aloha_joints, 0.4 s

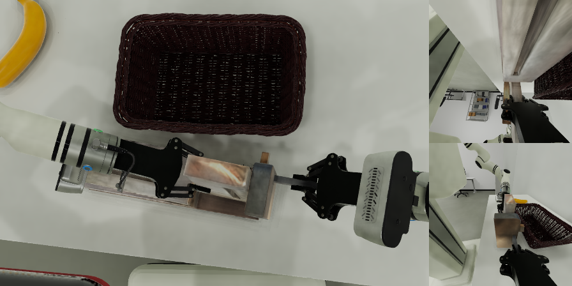R joints 4 71 -123 -82 -54 -56 69, 233 -194 105, 16 77 -62, 98 -17 4, 9. L joints -34 -105 131 58 -120 -59 -78, 240 -50 110, -18 -87 -45, 98 -20 -1, 28. Camera 134 -200 850, 21 17 -96, 3 -98 -17
[-0.587, -1.831, 2.291, 1.017, -2.087, -1.031, -1.361, 0.47, 0.063, 1.241, -2.141, -1.434, -0.950, -0.982, 1.210, 0.15]

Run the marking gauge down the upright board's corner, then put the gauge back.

[-0.587, -1.831, 2.290, 1.013, -2.089, -1.028, -1.359, 0.00, -0.002, 1.179, -2.092, -1.500, -0.983, -0.941, 1.135, 0.00]
